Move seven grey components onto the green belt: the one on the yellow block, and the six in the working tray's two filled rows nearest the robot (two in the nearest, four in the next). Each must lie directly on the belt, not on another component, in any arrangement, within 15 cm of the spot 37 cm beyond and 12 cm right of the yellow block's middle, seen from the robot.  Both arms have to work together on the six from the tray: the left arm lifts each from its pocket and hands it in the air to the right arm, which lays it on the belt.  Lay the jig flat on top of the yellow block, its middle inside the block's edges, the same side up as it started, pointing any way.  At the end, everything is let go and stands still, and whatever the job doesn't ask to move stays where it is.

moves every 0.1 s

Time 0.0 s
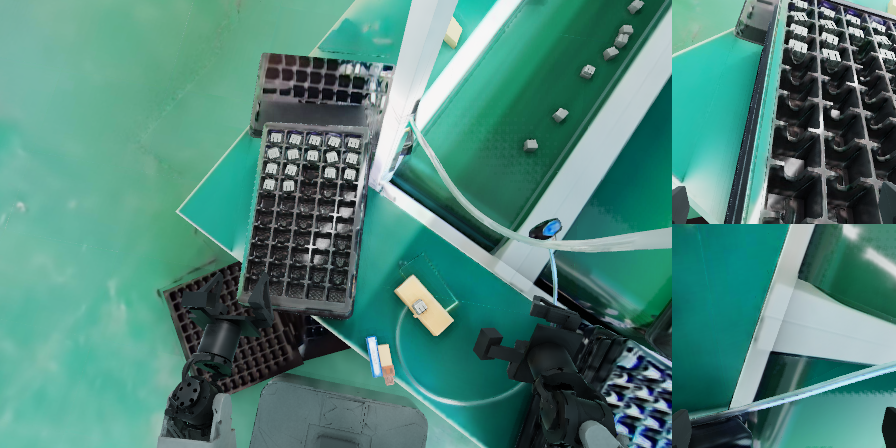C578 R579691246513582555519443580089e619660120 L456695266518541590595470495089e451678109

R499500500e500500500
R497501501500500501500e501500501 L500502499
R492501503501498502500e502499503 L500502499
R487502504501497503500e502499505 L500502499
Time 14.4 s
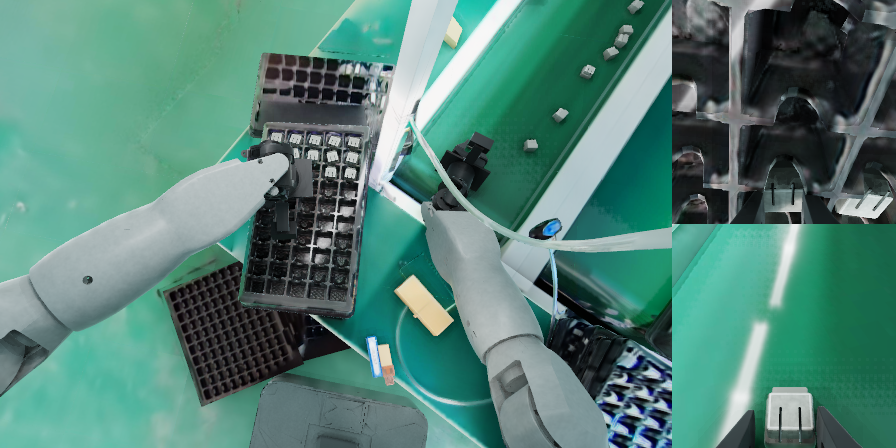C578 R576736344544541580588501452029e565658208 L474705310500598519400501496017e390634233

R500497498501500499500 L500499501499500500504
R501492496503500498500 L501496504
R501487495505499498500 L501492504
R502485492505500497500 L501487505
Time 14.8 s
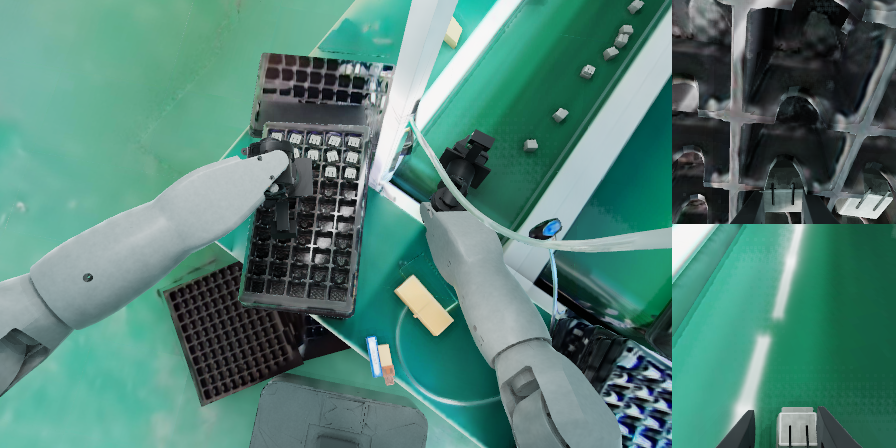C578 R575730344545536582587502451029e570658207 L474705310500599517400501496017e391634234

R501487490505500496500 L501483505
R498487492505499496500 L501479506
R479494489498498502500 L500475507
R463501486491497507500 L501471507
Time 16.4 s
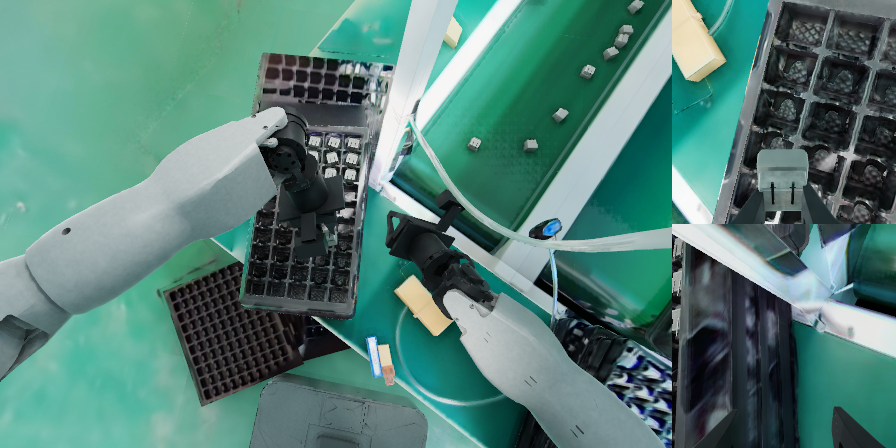C578 R526699291467566567582555486043e613658171 L495684281527586457404522484017e394629239

R488472450501488517500 L519483488485500488500
R490472450502488517500 L518487486484500488500
R494473452504489518500 L518490482483500488500e505499504
R497476454505489517500 L516492482483500488500e505498504
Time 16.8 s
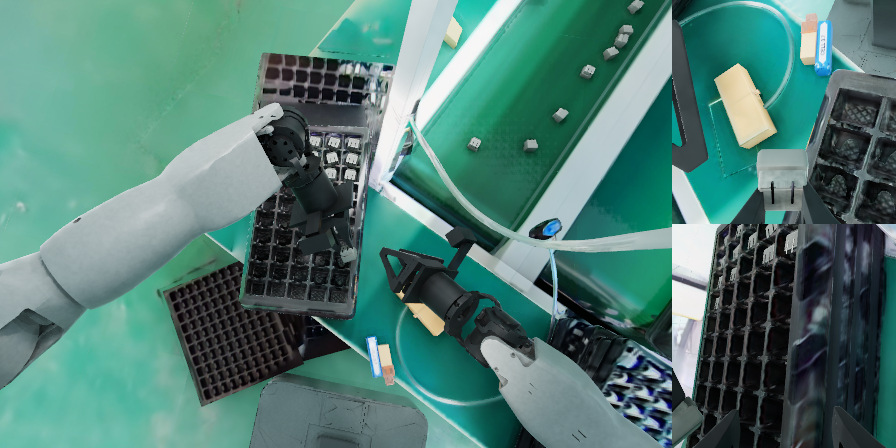C578 R520685273440549563566575504043e625652158 L502681273541566437409534476017e397631239

R500480456506489516500 L515491485484500488500
R502482458507490516500 L517486489485500487500
R505485465507492513500 L517488486485501488500
R506490471507493510500 L517492482485501488500
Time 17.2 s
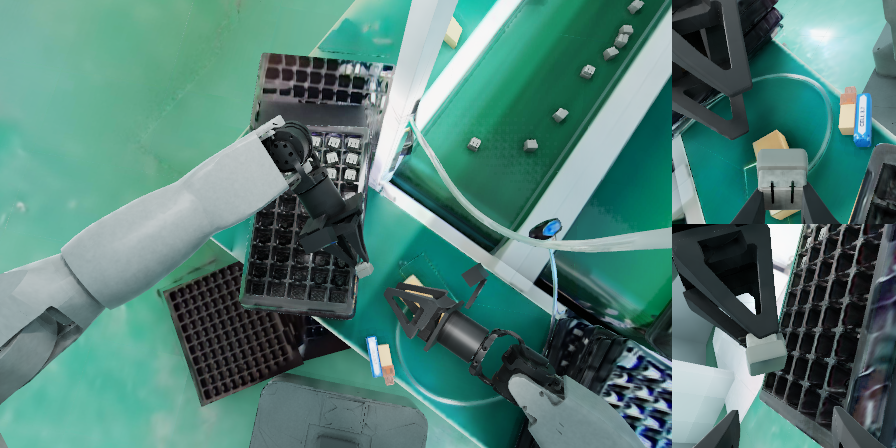C578 R519676257422527556545587521043e632646146 L509677267551541424416543466017e400634238

R506493480506495507500 L515494482487501489500e508509498
R505495486504497506500 L513495484489501490500e507507498
R503498493502499503500 L510495488494501494500
R502500497 L510492490497500495500
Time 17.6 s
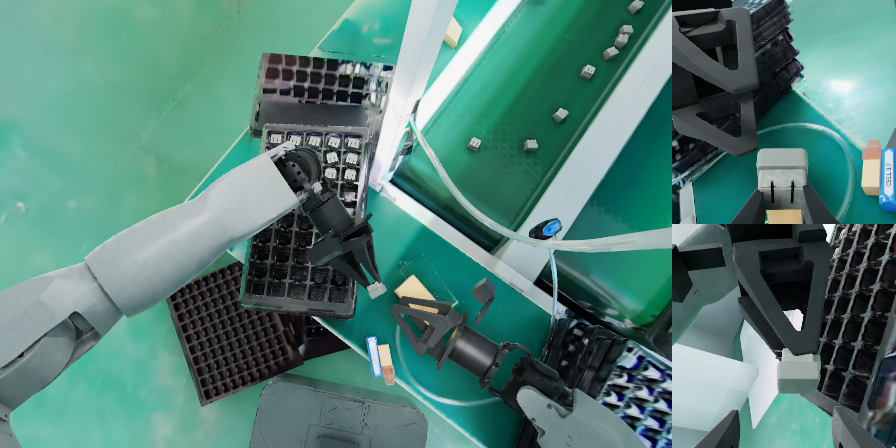C578 R521674252418519554538589527043e635644141 L513678259554523419420545460017e402639237

L506493495499501497500
L503493500
L502493503
L501493504
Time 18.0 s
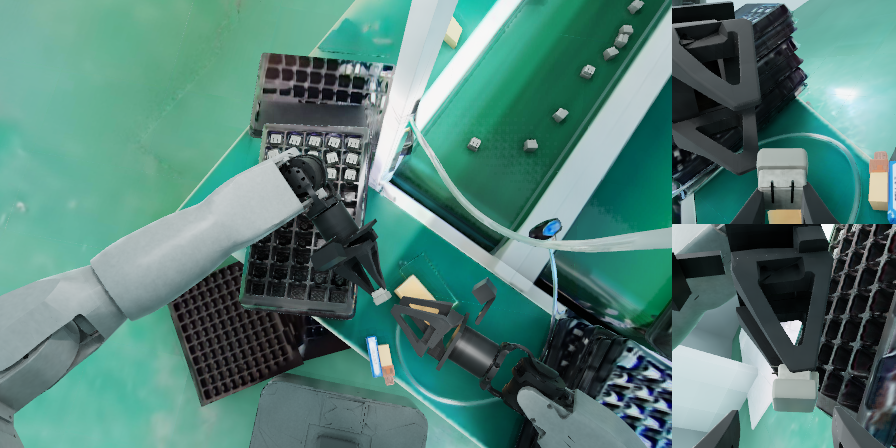C578 R521674252418519554538588527043e635644141 L515678257554520418421546459017e403640236

L500493505
L499495504
L500496503
L500497502
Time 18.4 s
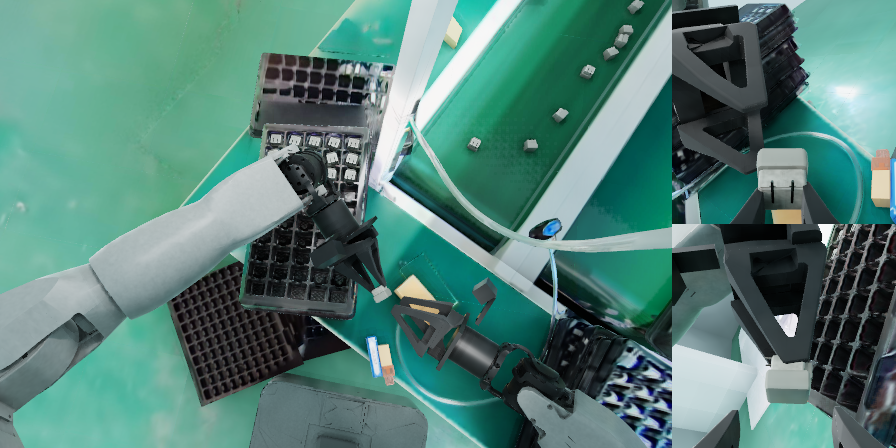C578 R521674252418519554538588527043e635644141 L515676258554521418421547460017e403639237

hold
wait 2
R493502504500500500494
R487503508500500500494
R483503510500499500490
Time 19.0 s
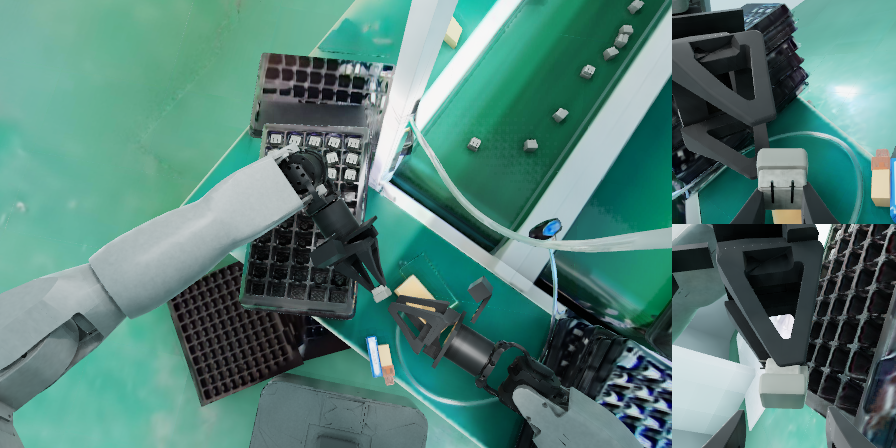C578 R519675253418519555539588527036e633646142 L515676258554521418421547460017e403639237

R482503509500499501494
R487501509
R490501507
R493502504
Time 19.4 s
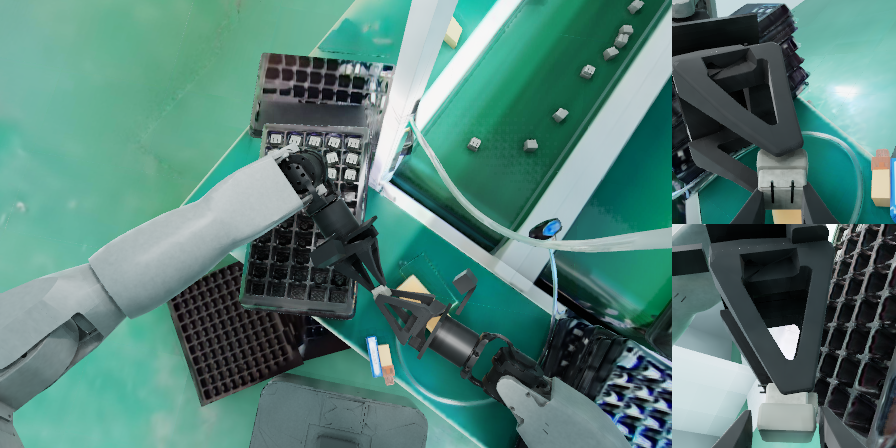C578 R514676256418518554538588527031e630649145 L515676258554521418421547460017e403639237

R495501503
R497501502500500500494
R498501501500500500494
R499501501500500500488
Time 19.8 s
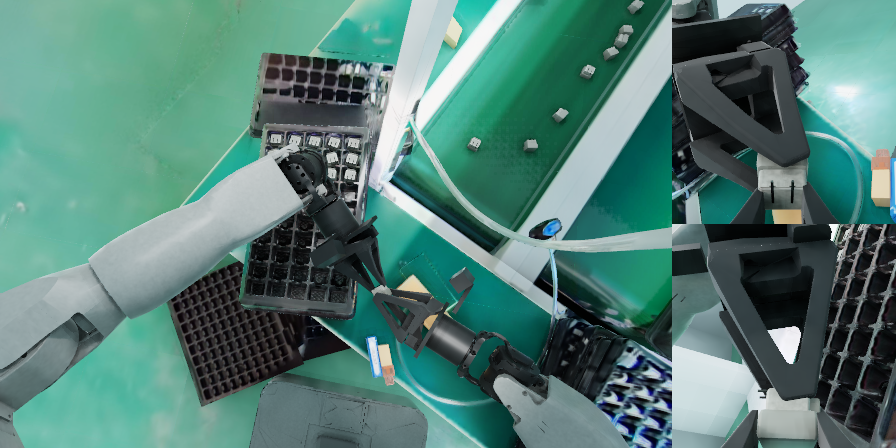C578 R514676256418518554538588527023e629650146 L515676258554521418421547460017e403639237

R499501501500500500488
R499501500500500500489
R499500500500500500490
R499500500500500500494
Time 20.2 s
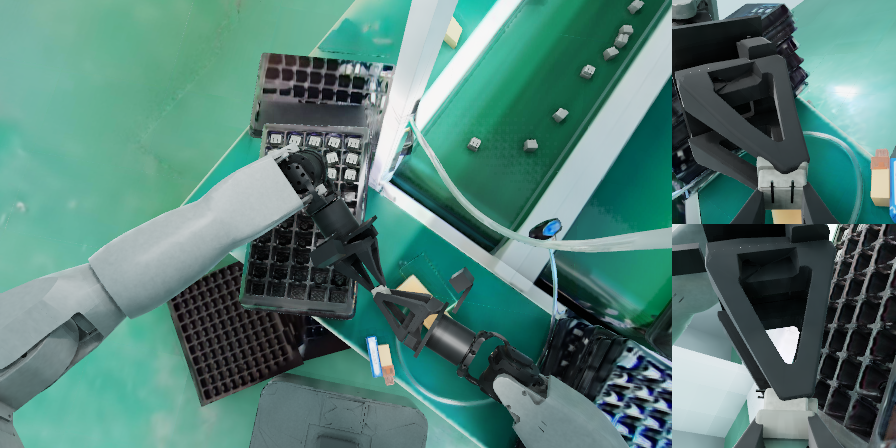C578 R514676257418519555538588527017e629650146 L514676258554521418421547460017e403639237

R499500500500500500494
R499500500500500500494
R499500500500500500504
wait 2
L500501499500500500515
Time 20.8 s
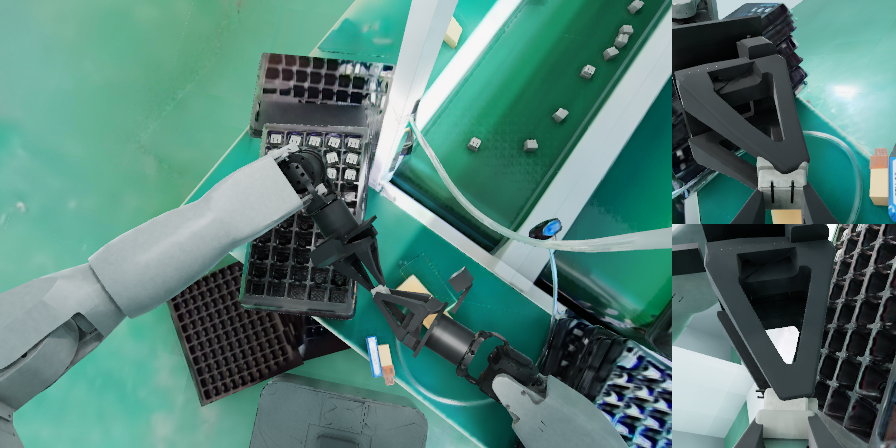C578 R513676257418519555538588527017e629650146 L514676258554521418421547460019e403639237

L500500500500500500515
L500500500500499500510
hold
hold
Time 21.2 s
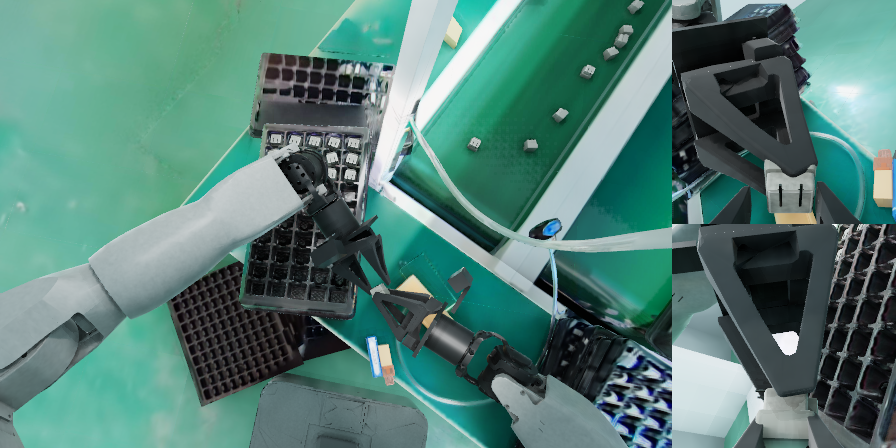C578 R513676257418519555538588527017e629650146 L515676258554521419421547460030e403639237

hold
hold
R506503505497502496500 L495501508
R510507509494504492500 L490500517
R511512520492508489500 L485500525505500504500
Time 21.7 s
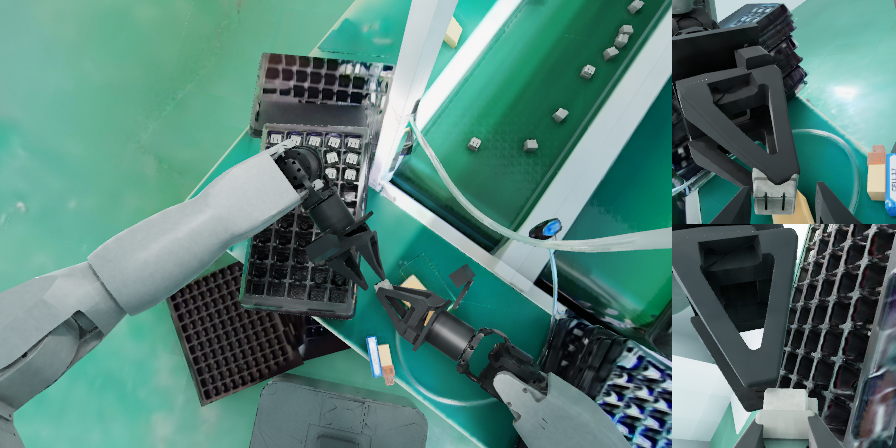C578 R516680259423529557547586519017e629650148 L512677261554522419421546460030e403638237

R509515528492510486500 L484501530511500508500
R508518535492511485500 L483500527516500511500
R506519539493511485500 L483500524517500511500
R509523541495512484500 L481501520518500511500
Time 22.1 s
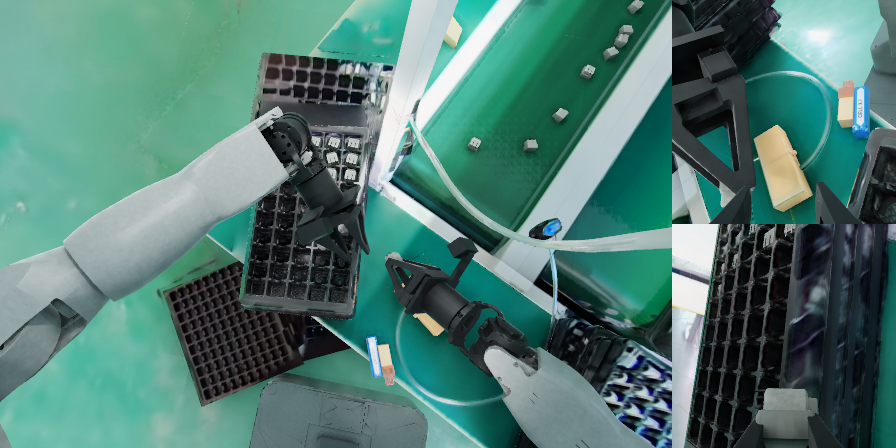C578 R521689273443552563568573501017e624653157 L506678272549547426414543471030e401631241

R511525542496512484500 L482504517518501512500e487475507
R514527543497512484500 L482504516518502511500e488475507
R516527545497512483500 L482501519518502511500
R519528546499513483500 L482499520518501509494
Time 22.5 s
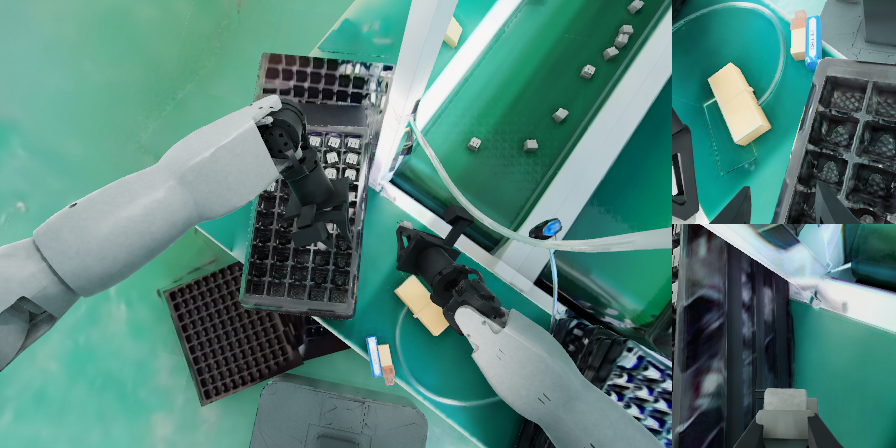C578 R529702290471567568583553483017e614658169 L499681278537571440407534483029e396624242

R519527546501513483500 L481501520519501509494
R522529545502512483500 L479503518519502509500
R525530544502512483500 L478504518518502509500
R529528545503512483500 L478503519518503509500
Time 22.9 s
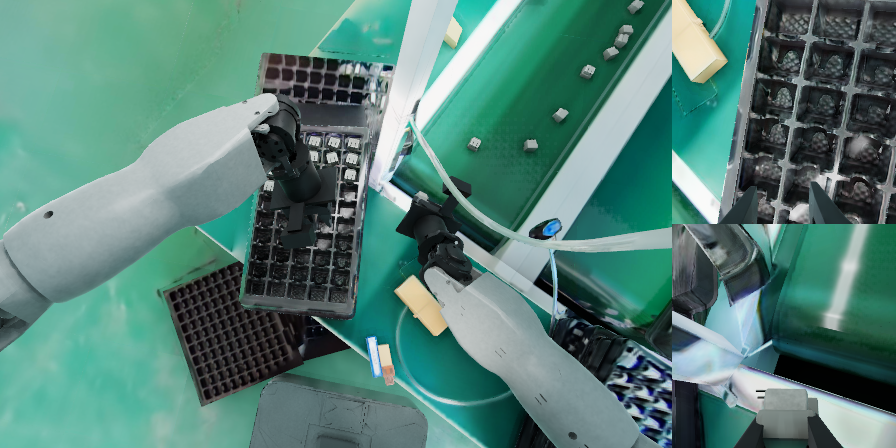C578 R540715307501569572590532469017e603661181 L490683286524589462403524494024e392620242

R532527545505512482500e470500533 L477503521519503508500e488488498
R534525543507511483500 L476504522519504507500
R536523541507510483500 L473505522519504508500
R542519539509510484500 L471507523519505507500
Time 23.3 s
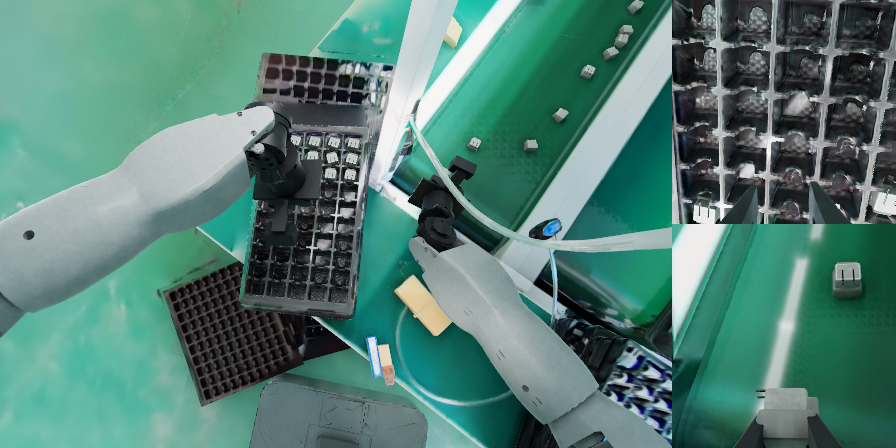C578 R556725324529558576589512457017e591661192 L481684296512599488401513506024e387617240

R544517537510510484500 L470509523518506506500
R547513532511509485500 L468512524517506506500
R548509527512508485500 L466516522516506506500
R544503520511505488500 L472522516512506504500
